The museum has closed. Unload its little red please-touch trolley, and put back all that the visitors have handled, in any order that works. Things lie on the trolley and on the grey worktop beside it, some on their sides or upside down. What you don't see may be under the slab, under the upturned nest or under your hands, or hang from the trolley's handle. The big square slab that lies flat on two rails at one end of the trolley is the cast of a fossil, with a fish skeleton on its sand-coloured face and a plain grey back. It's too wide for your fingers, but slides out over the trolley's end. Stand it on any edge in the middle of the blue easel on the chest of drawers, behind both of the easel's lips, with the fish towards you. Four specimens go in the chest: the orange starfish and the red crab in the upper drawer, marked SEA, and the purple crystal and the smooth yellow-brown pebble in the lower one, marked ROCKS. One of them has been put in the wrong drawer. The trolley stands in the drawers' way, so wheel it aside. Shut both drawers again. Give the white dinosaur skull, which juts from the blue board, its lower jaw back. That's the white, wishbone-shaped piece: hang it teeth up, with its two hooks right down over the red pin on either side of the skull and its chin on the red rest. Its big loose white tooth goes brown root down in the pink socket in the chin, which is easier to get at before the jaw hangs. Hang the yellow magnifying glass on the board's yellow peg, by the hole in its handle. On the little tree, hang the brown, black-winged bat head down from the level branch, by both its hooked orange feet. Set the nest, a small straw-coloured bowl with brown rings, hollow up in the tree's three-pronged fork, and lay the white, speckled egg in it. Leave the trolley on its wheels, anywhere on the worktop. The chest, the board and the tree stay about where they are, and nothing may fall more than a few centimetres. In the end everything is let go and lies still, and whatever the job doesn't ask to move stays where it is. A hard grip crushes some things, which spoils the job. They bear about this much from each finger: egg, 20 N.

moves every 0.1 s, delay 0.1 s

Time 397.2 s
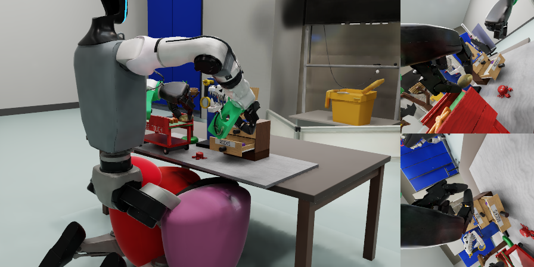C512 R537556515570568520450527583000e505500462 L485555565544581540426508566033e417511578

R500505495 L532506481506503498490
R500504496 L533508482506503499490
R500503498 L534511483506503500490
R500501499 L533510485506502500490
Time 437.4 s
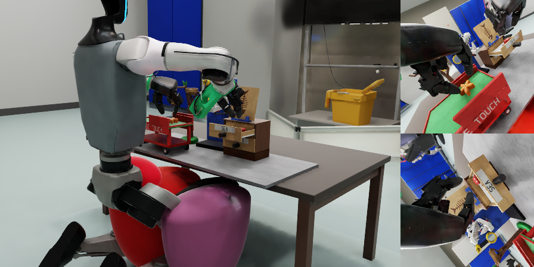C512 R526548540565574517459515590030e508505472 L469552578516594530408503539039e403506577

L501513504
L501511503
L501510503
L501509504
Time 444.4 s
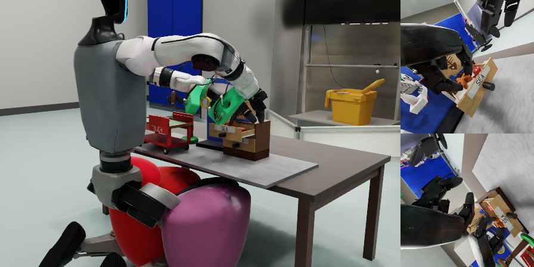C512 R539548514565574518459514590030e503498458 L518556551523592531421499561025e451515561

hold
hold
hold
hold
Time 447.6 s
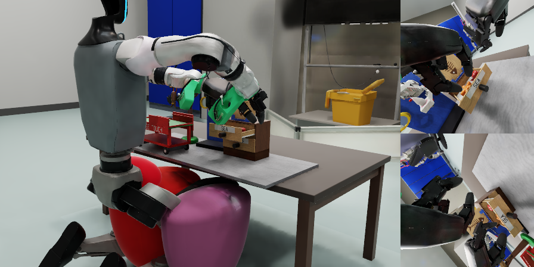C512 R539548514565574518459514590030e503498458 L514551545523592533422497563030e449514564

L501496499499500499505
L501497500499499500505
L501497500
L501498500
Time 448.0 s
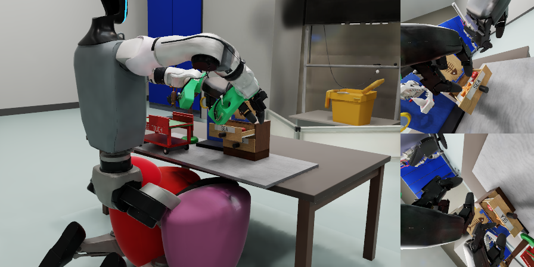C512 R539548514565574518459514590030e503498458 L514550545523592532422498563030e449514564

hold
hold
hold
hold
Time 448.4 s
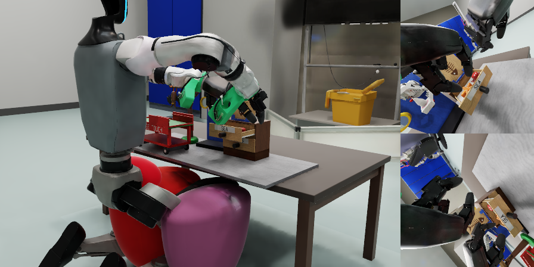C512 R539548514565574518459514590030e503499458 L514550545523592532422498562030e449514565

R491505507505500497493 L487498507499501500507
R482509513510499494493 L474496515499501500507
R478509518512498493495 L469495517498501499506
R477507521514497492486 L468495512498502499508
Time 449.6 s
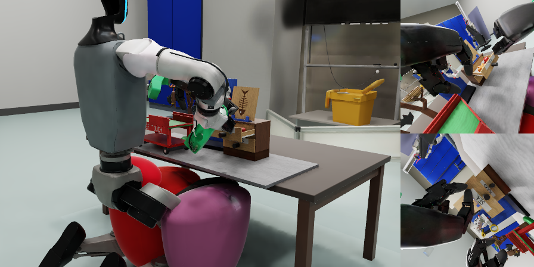C512 R522558528575552541457491590001e503515462 L486546563523593528422500562037e420510579

R504505511 L469496511497503500508
R505503511 L467496514497502500508e466491496
R505502510 L468496514497501500507e468491495
R506500511 L469495514497502499508
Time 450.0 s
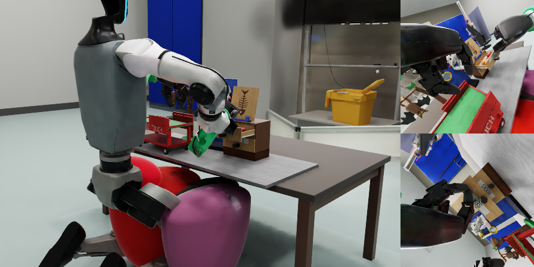C512 R524560531576549542456491589000e503518465 L474544570523594526422501563040e408505579

R508498513 L467494516497502499507
R508497513 L467497516496501500507
R511497516 L480499509497501501506
R514497519 L492501502497500501505
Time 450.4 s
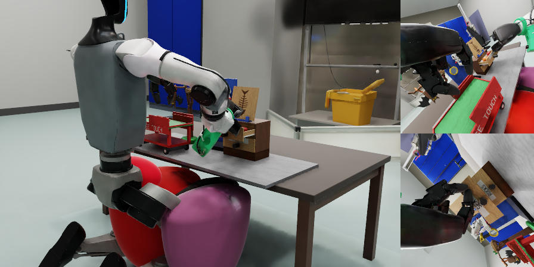C512 R528560534576549542456491589000e504519468 L464542575524594524424503564043e399500576

R515497521 L497502499498500501505
R514497519 L498502500498499500505
R511497515 L498502500499499500505
R509497513 L498502501
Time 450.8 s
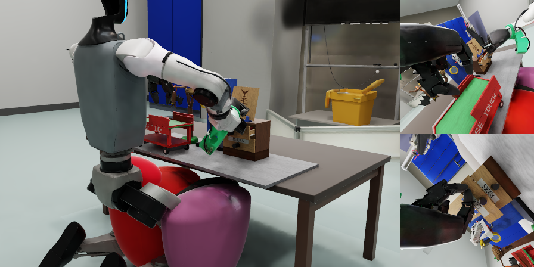C512 R532560539576549543456491589000e505520473 L463542575524594523424504565044e398500576

R507497511 L498502501
R507497511 L498501501
R506496510
R505496510
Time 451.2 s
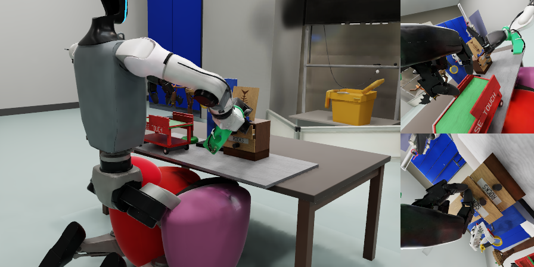C512 R535561542576550542456491589000e505521476 L463542575524594523424504564044e398500576

R505495510
R505495510
R503495508
R501495506
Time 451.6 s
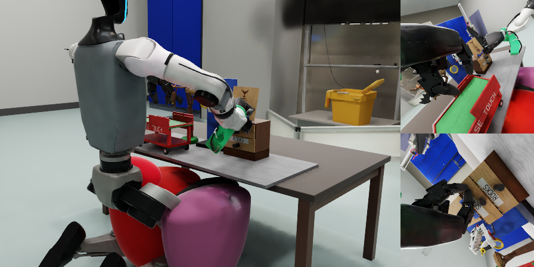C512 R537561544576550542456491589000e505521479 L462542576524594523424504564044e398500576

R500495505
R499495505
R499496504
R499497503
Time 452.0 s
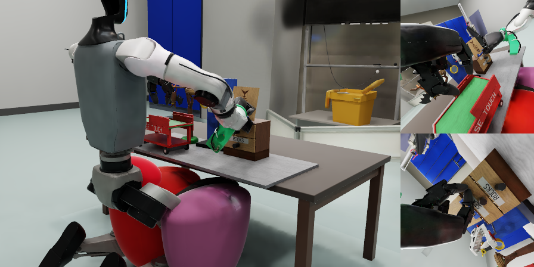C512 R538561545576550543456491589000e505521479 L462542576524594523424504564044e398500576

R499498502
R499498502
hold
hold
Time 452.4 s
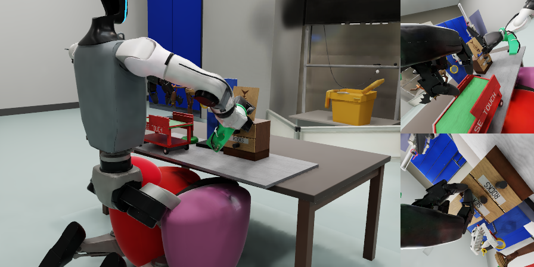C512 R537560545576549543456490589000e506521479 L462542576524594523424504564044e398500576

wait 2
R493498493
R486496486
R479493482500500500514
R478491480499500500510
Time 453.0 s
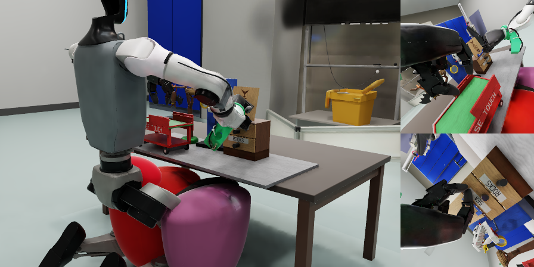C512 R535558543576549543457489589000e506520476 L462542576524594523424504564044e398500576

R477486481499499500528
R477483481499498500526
R478482481499498500540
R477482481499499500534
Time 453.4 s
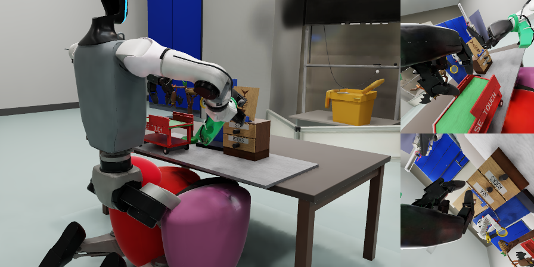C512 R529552536576549543457489590017e505515467 L462542576524594523424504564044e398500576

R483490487499499500526
R488498495499498501518
R496504497498499500512
R498505496498500500509
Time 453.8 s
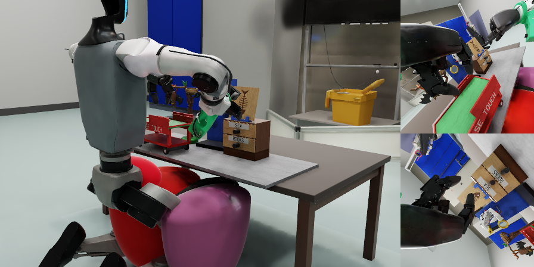C512 R524547533576549544456488589040e505511463 L462542576524594523424504564044e398500576

R499505496498500500507
R499505496498500500506
R499504497498500500506
R499503498499500500505
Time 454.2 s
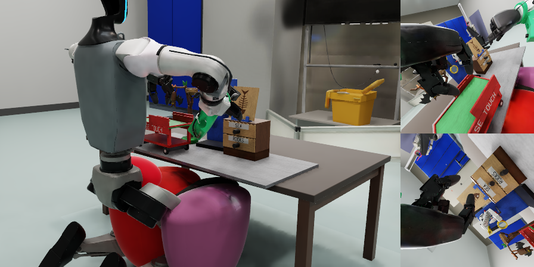C512 R524548533576549543456489589043e504511463 L462542576524594523424504564044e398500576

R499502499499500500505
R499501499500500500505
R500500500500500500505
R500500500500500500505
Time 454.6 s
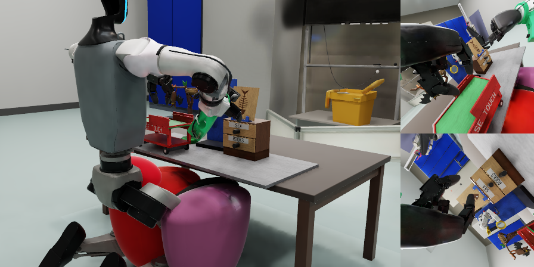C512 R524548532576550543456490589043e504511462 L462542576524594523424504564044e398500576

R500499500500500500505
R500499500500500500505
R500499500500500500505
R500500501500500500505
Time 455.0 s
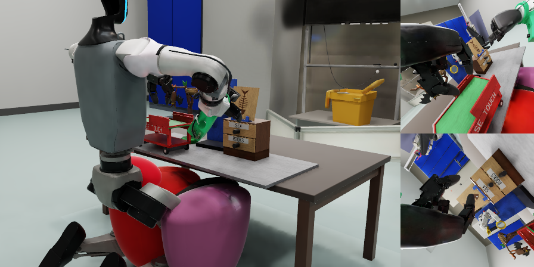C512 R524548532576550543456490589043e504511462 L462542576524594523424504564044e398500576

R501500501500500500505
R500500500500500500505
R500500501500500500505
hold
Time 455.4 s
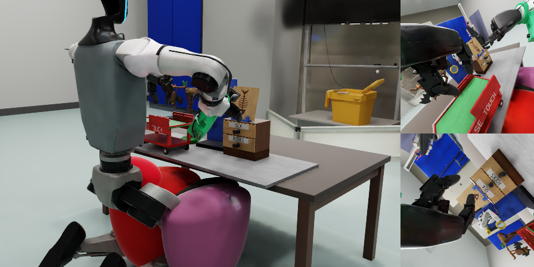C512 R524548532576550543456490589043e504511462 L462542576524594523424504564044e398500576

hold
hold
hold
hold
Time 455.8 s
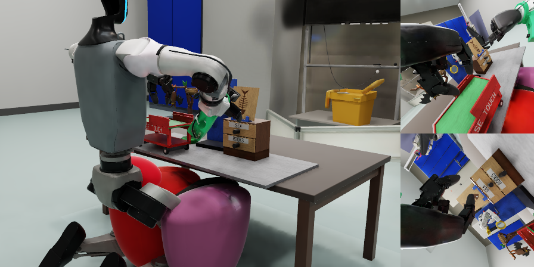C512 R524548532576550543456490589043e504511462 L462542576524594523424504564044e398500576

done
